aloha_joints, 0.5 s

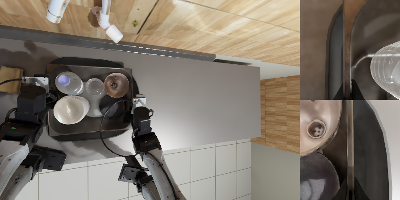R joints 30 92 41 -3 4 9, 324 -54 43, 53 23 -81, 35 -93 -4, 4. L joints 7 70 23 -9 -4 -13, 272 276 37, 54 14 -83, 34 -94 6, 4. Camera 290 100 719, 12 -33 -94, 31 -88 35
[0.128, 1.225, 0.401, -0.156, -0.073, -0.224, 0.04, 0.523, 1.604, 0.708, -0.059, 0.063, 0.155, 0.04]

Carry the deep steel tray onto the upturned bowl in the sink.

[0.135, 1.249, 0.420, -0.178, -0.062, -0.221, 0.31, 0.524, 1.617, 0.732, -0.098, 0.068, 0.154, 0.37]
